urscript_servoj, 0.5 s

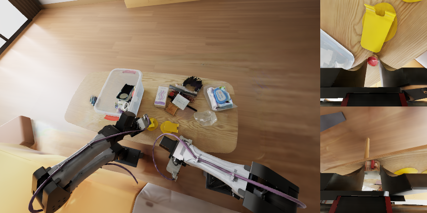R joints 74 101 59 -50 0 -93, 114 -46 23, -1 -3 -100, 23 97 -3, 44. L joints -20 49 20 -33 3 32, 171 258 31, 43 -21 -88, -75 -62 -22, 34. Camera 54 -2 728, 38 19 -90, 23 -97 -11
servoj([1.2849, 1.7582, 1.0229, -0.8648, -0.0018, -1.6210]) # right
rq_move(127) # right
servoj([-0.3520, 0.8467, 0.3431, -0.5715, 0.0472, 0.5654]) # left
rq_move(155) # left

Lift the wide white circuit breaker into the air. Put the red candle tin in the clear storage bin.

servoj([1.1745, 1.7656, 1.2897, -1.1251, -0.1574, -1.4430]) # right
rq_move(255) # right
servoj([-0.6865, 0.9161, 0.8930, -1.1468, -0.2092, 0.1369]) # left
rq_move(255) # left
